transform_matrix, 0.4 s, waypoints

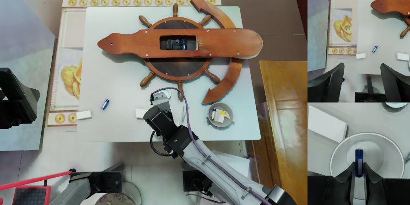R 234 -37 55, 50 16 -85, 30 -95 -1, 14. L 251 270 434, 79 6 -61, 2 -100 -8, 63. Camera 148 -1 768, 23 -1 -97, -1 -100 1
right matrix: 0.811 0.298 0.504 0.234 0.248 -0.955 0.164 -0.037 0.530 -0.008 -0.848 0.055; gripper: 0.014
left matrix: 0.611 0.017 0.791 0.251 -0.051 -0.997 0.060 0.270 0.790 -0.077 -0.608 0.434; gripper: 0.063

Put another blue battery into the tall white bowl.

right matrix: 0.816 0.306 0.491 0.233 0.268 -0.952 0.148 -0.037 0.512 0.010 -0.859 0.034; gripper: 0.000
left matrix: 0.611 0.017 0.792 0.251 -0.051 -0.997 0.060 0.271 0.790 -0.077 -0.608 0.434; gripper: 0.064
